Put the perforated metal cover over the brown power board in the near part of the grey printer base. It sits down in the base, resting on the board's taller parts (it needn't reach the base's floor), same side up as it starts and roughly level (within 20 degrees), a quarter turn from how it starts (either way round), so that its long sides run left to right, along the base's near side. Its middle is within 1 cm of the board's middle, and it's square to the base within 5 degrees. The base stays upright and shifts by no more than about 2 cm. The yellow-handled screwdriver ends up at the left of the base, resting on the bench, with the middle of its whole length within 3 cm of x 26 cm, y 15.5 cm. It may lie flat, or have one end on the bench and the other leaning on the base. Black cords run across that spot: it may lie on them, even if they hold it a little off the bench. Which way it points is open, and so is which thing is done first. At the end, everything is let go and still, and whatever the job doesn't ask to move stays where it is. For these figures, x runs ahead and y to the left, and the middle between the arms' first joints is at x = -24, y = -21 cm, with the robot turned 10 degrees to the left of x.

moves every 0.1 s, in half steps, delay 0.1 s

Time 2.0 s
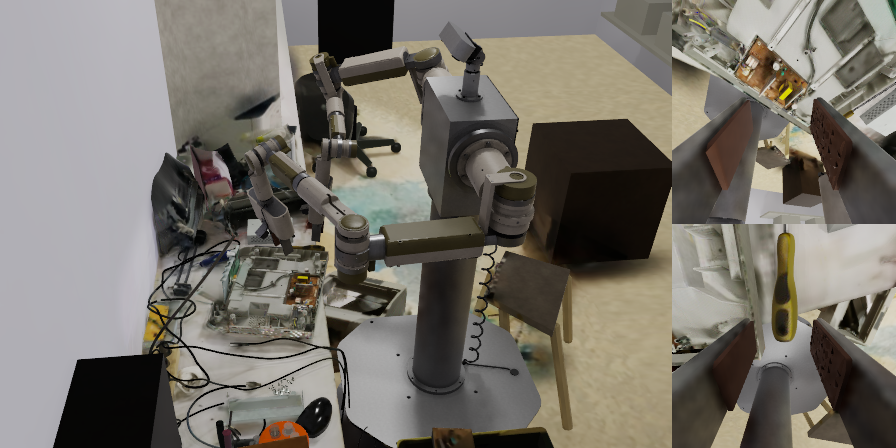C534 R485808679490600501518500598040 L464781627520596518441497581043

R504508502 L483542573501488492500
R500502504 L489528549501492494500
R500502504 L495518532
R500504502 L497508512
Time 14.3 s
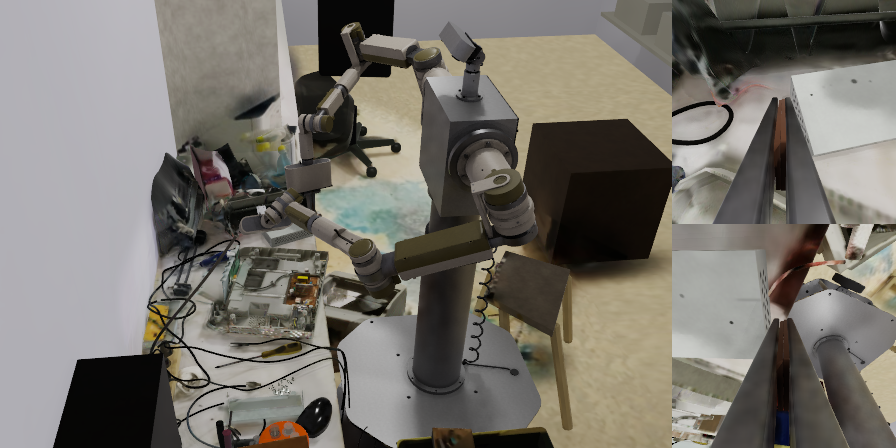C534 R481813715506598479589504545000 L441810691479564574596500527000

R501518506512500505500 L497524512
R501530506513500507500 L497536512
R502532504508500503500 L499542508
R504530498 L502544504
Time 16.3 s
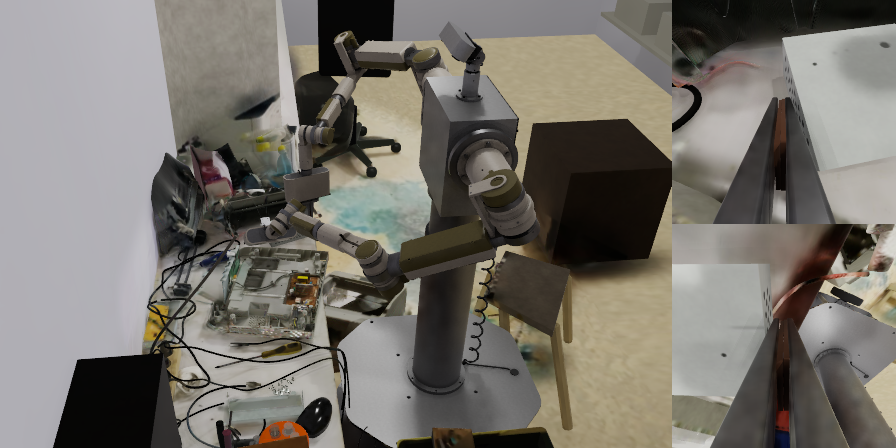C534 R479819714504599488589502545000 L443822694478565573596501528000

R496476500 L502478502
R496484500 L502484502
R496492500 L504492502
R496498500
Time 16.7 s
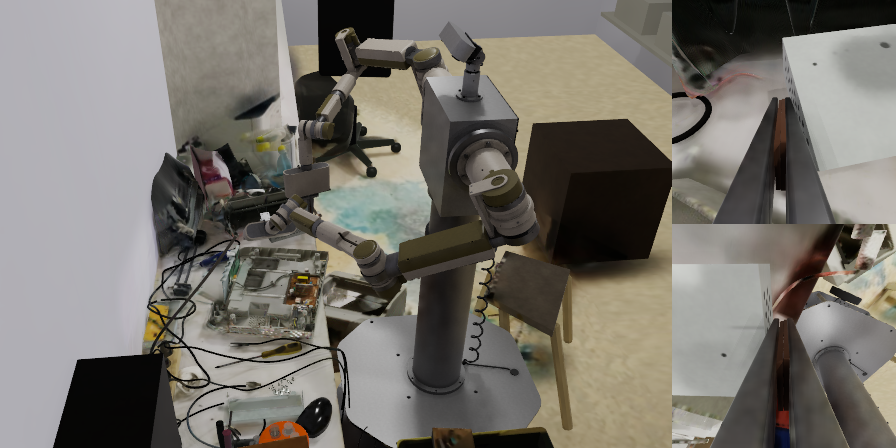C534 R479815714504599488589502545000 L443818694478564573596501528000

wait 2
L504500502
L504500502
L504500502
L504500502
L504500502
L504500502
L504500502
L504500502
L504500502
R498494498 L506494501
R498486496500498502500 L510488499
R497472490500494502500 L511474491498500500500
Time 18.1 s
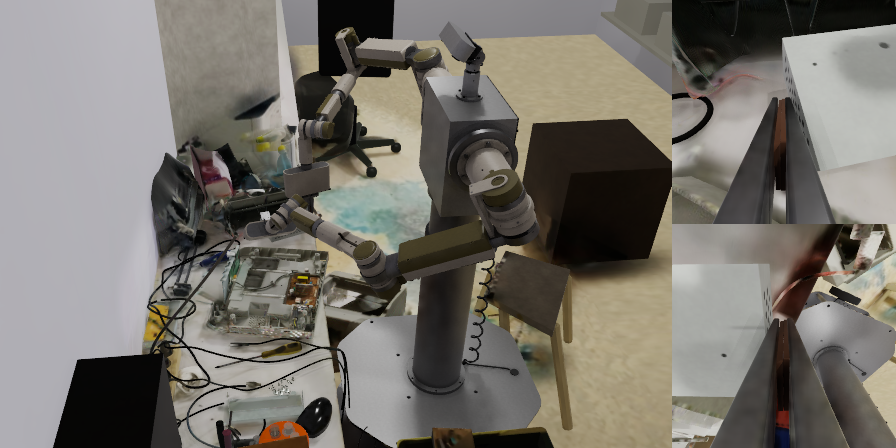C534 R479814714504599488589502546000 L444817693478564573596501529000

R497460486500494502500 L510460483
R497452472500488502500 L512454463496500500500
R498450462500482502500 L517452447494500497500
R500466446500476502500 L522468426492500499500
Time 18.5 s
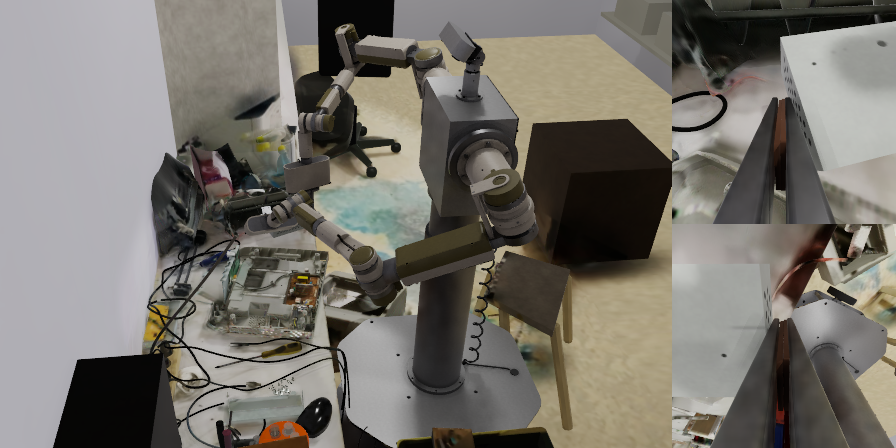C534 R480806710505599488586502551000 L446809687478567571595500530000

R501484436500470502500 L525486412492498499500
R501494428498468502500 L530496405492498497500
R500496426498468500500 L530498405494498497500
R500498424500468500500 L532498405494498499500
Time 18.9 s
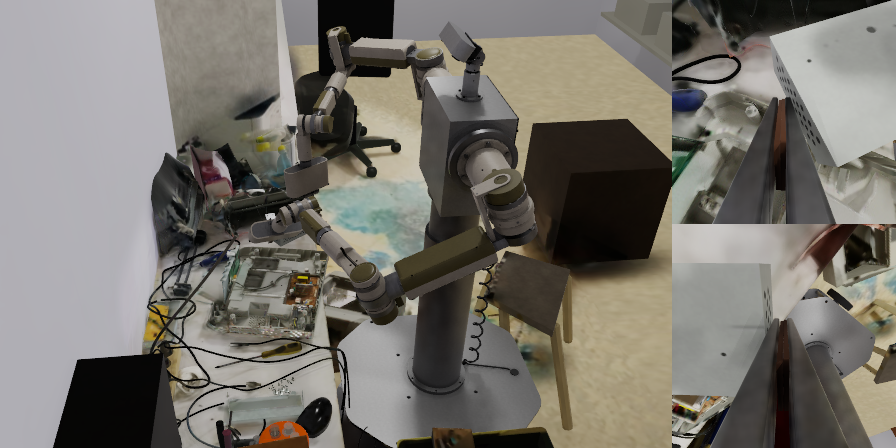C534 R480803698507599489573502568000 L451806668478571566595500532000

R500498422500468502500 L532500403492498499500
R500498420500466502500 L534500405492498497500
R498498419500466502500 L534498405494498497500
R498498417498466500500 L534498405494498497500
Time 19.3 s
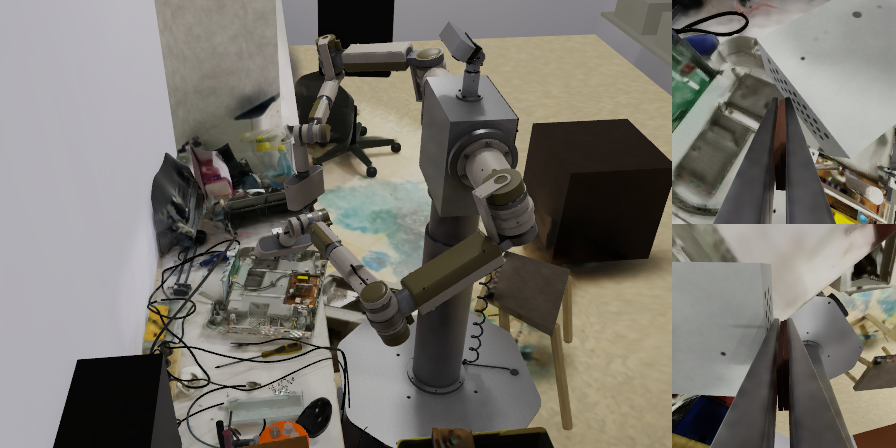C534 R480803683509599492556502583000 L457806648478576562594500534000

R499498415498466500500 L536498405492498497500
R497498411498466502500 L538498407492498497500
R497498409498466502500 L538498407494498497500
R499498411500468500500 L535498413494498497500
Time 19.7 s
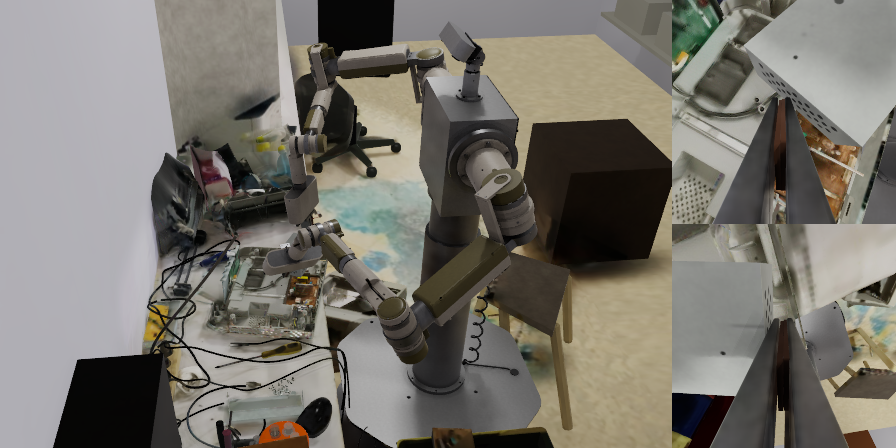C534 R479803667511599494534502594000 L465806627478580557594501535000

R499498415500470500500 L532498421494498497500
R499498430498476502500 L526498438
R502498440498480502500 L521498452498498500500
R502498458500486500500 L515498471
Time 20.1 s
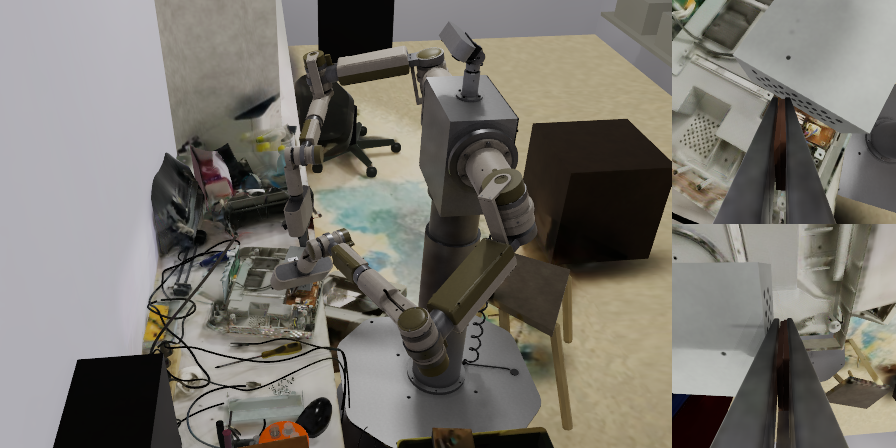C534 R477803653511599496517502599000 L471806611479582553593501537000

R501498470500492500500 L510498485498500500500
R500500482 L506498497
R501500490 L504496504
R503498494 L503498506
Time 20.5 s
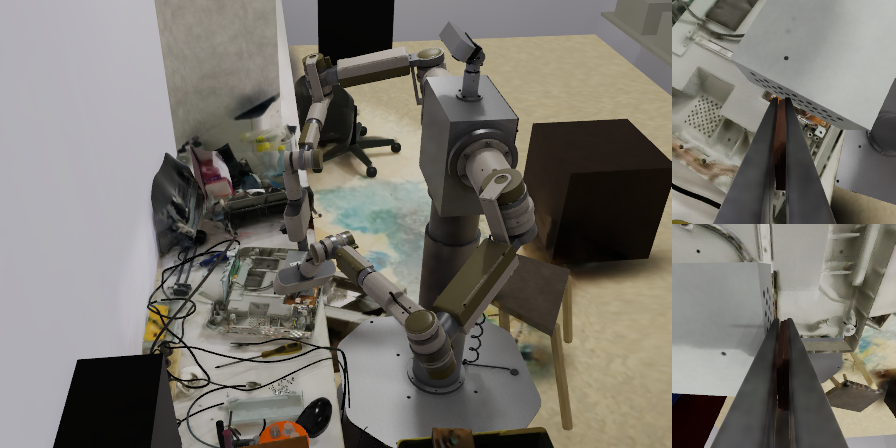C534 R477803649511599497512502599000 L472806607478583551593501538000

R503498494 L503498506
R503500494 L503496508
R501500494 L503496508
R500498496 L503498506
R502498496 L503498506
R503500494 L503498508
R501500494 L503498508
R501500494 L503498508
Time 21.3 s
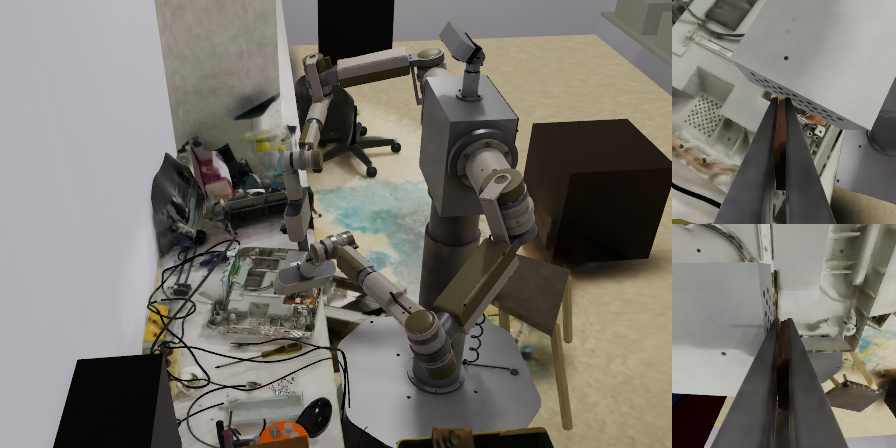C534 R477803649511599497512502599000 L472806607478583551593501537000

R503498494 L503496508
R502498496 L503496508
R502504496498498502500 L503502506504500502500
R504510496499498506500 L505508507504500504500
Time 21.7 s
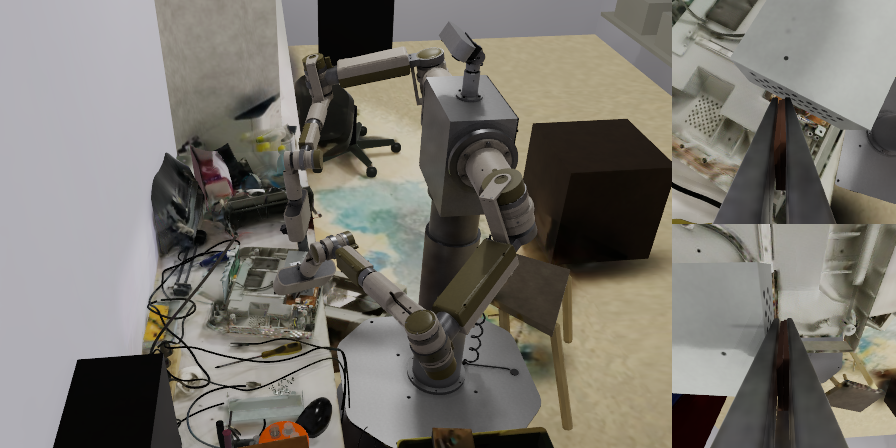C534 R477803649511599497512502599000 L472806607478583551593502537000

R507520495501498512500 L509518507503500510500
R509526495501498514500 L509524509503500514500
R509526495499498512500 L509526507503502512500
R507524495499496510500 L505522507503502508500
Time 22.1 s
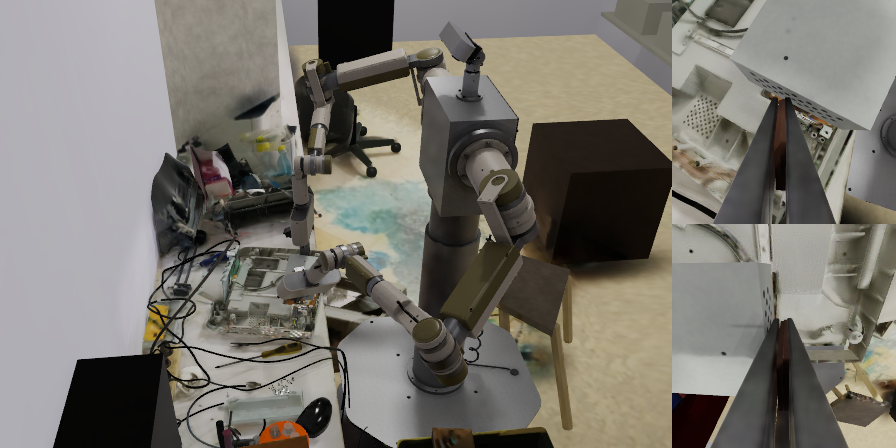C534 R478808649502600498512502599000 L473811607471581552592509538000

R505518494 L505516507
R503512494 L505510507
R502508496 L503508508
R502508496 L501506508
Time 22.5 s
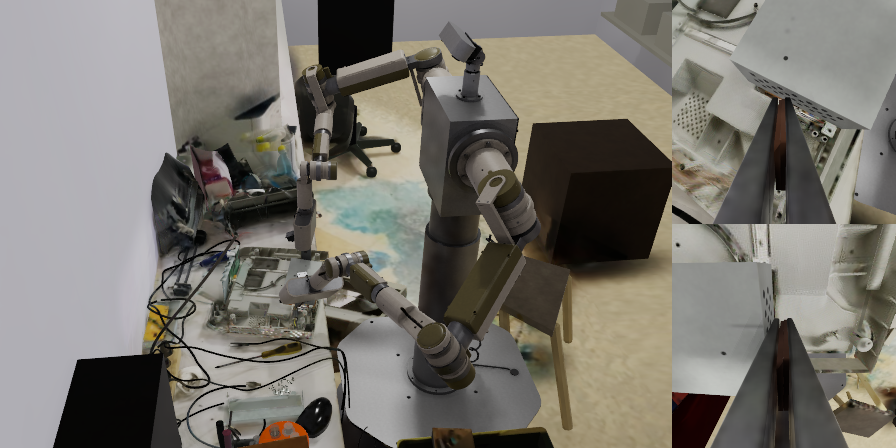C534 R478811649499600498511502599000 L473814607469580552592511537000

R503504494 L503502506
R503500494 L503498506
R503500494 L501496508
R502500496 L501496508
R502498496 L503496508
R501498494 L503498506
R501500494 L503498506
R503500494 L503496508
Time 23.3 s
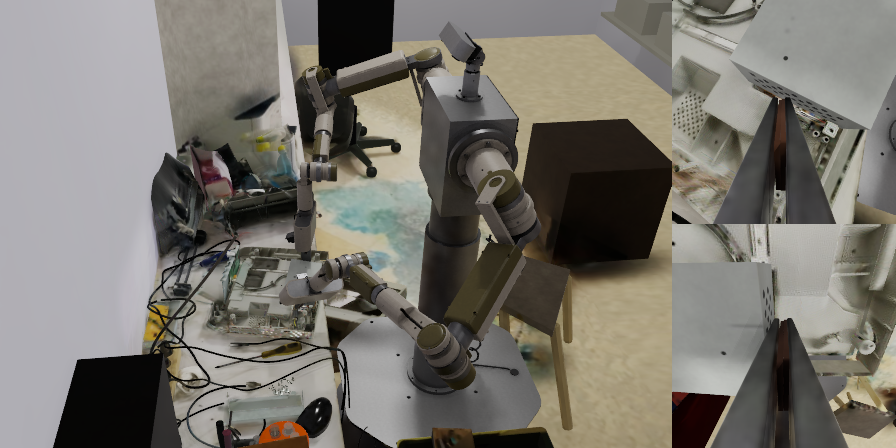C534 R478812649499600498511502599000 L473815607469580552592511537000

R503498494 L501496508
R502498496 L501496506
R502498496 L503496506
R501500494 L503498508
R501500494 L501498508
R503498494 L501496508
R503498494 L503496508
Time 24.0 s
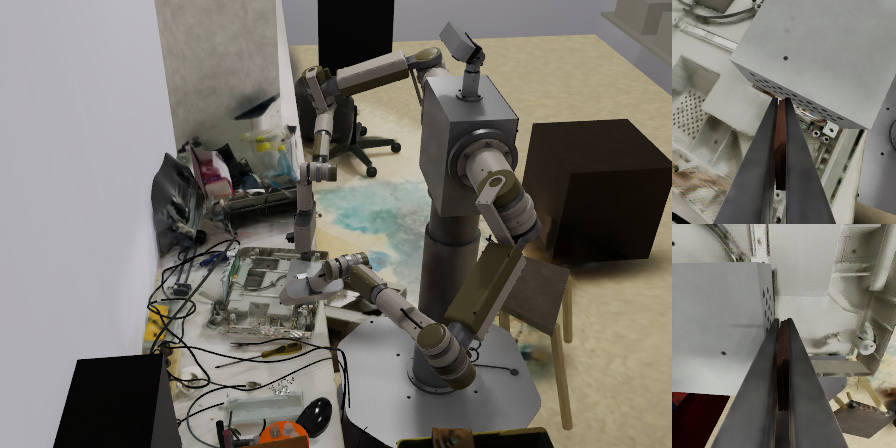C534 R478812649499600498511502599000 L473815607469580552592511537000

R502500496 L503496506
R502500500 L500496500
R500498504 L499496494
R499498506 L497498488
R499500508 L496498483
R497500510 L496498481
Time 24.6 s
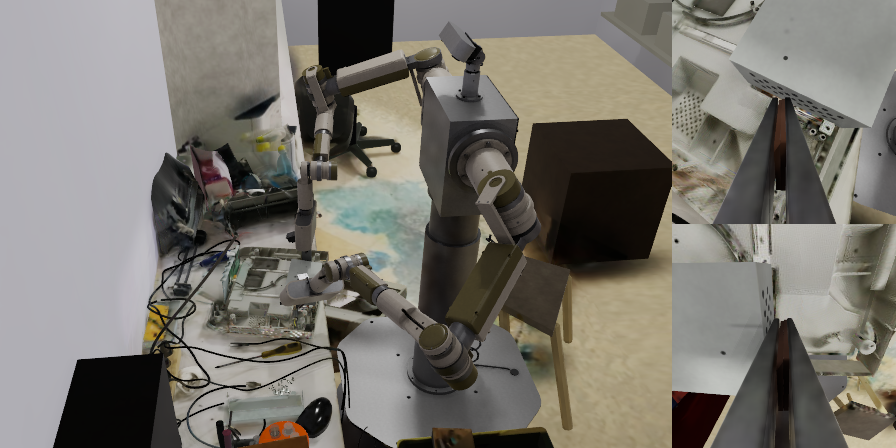C534 R478812649499600496510504599000 L474815607470579554593510536000

R497500514 L494500477
R498486522 L493486473
R497472530 L491472469
R494446536 L488446465
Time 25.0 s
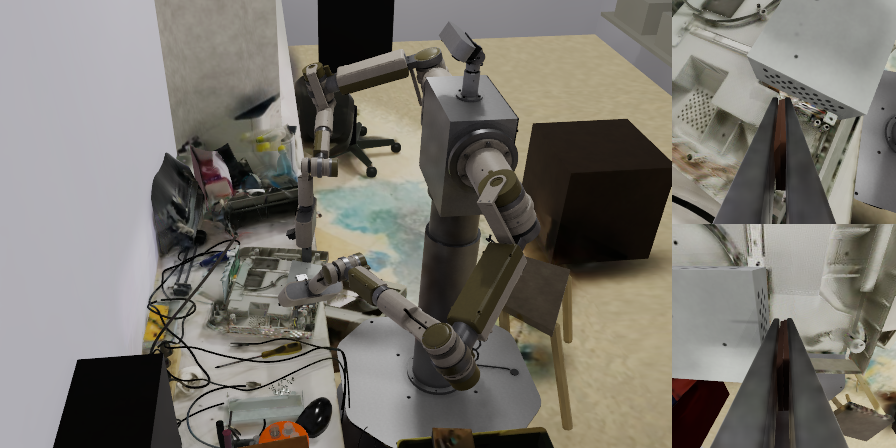C534 R478810652499600496508505600000 L473812604471578555593510536000

R492426539 L486426462
R488424535500502500540 L484426464500498502540
R491432531500502500540 L485434468500498502540
R494456519500500502540 L492456481500500502540
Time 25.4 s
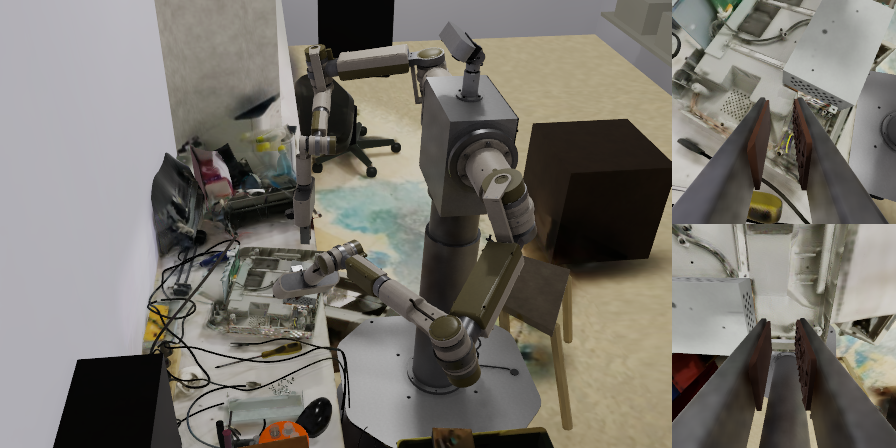C534 R477796659500600496509504600028 L471798597470578555593510536028

R495478512500500502540 L495476489500500500540
R498492504500500500533 L499492494500500500532
R498498502500500500511 L496496498500500500511
hold
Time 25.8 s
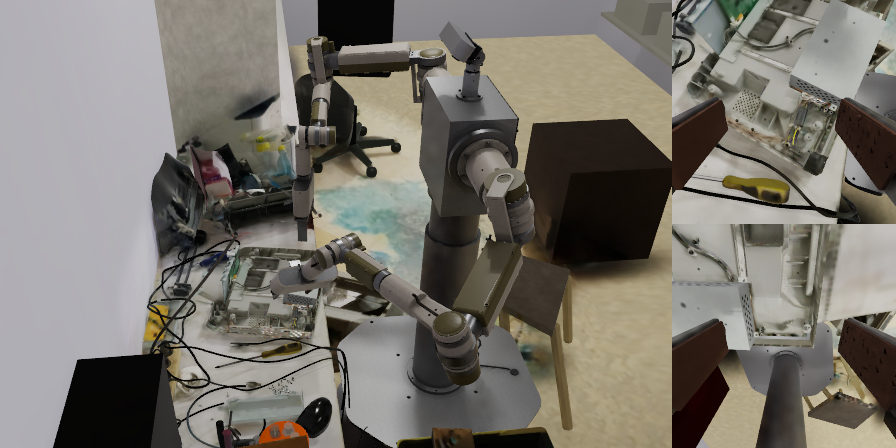C534 R477792661499600496509505600083 L470794594470578555593510536082

hold
hold
hold
hold
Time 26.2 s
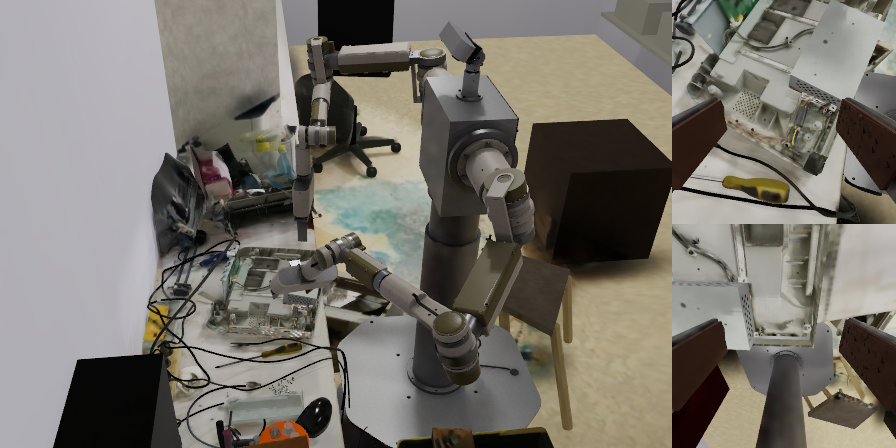C534 R477792661499600496509504600084 L470794595470578555593510536083

hold
hold
hold
hold
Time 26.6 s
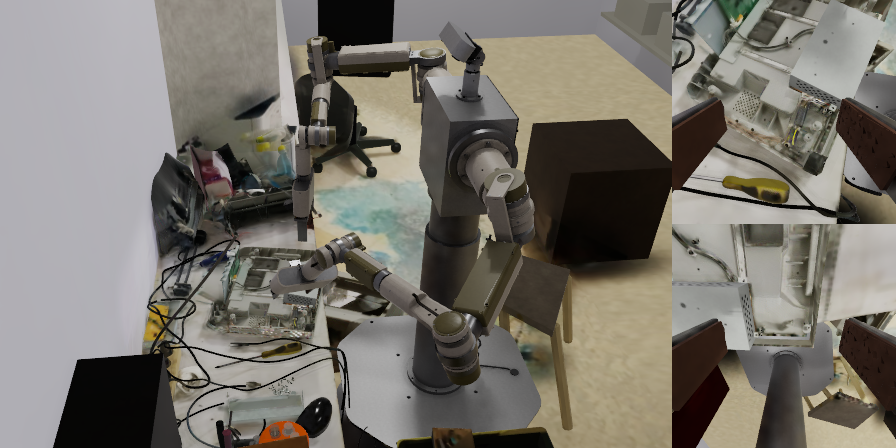C534 R477792661499600496509504600084 L470794595470578555593510536083

hold
hold
hold
hold
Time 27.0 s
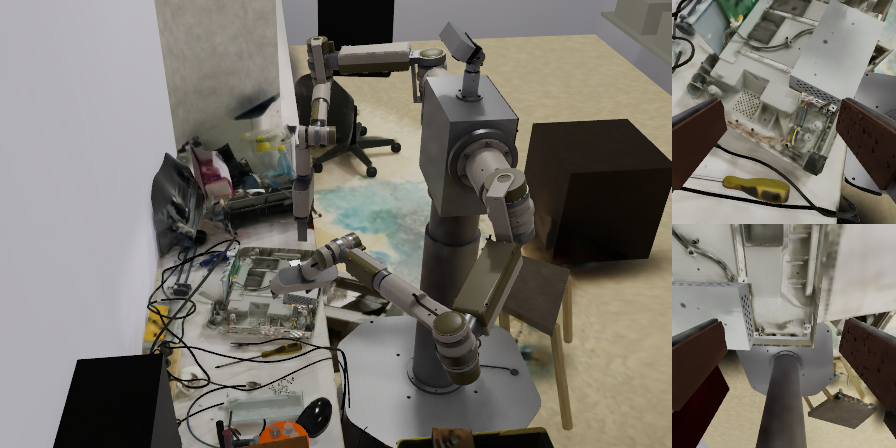C534 R477792661499600496509504600084 L470794595470578555593510536083

hold
hold
hold
hold
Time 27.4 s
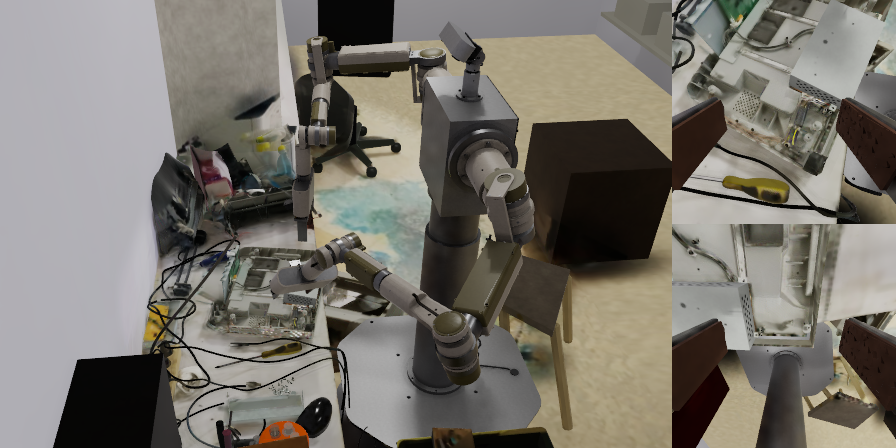C534 R477792661499600496509504600084 L470794595470578555593510536083

done
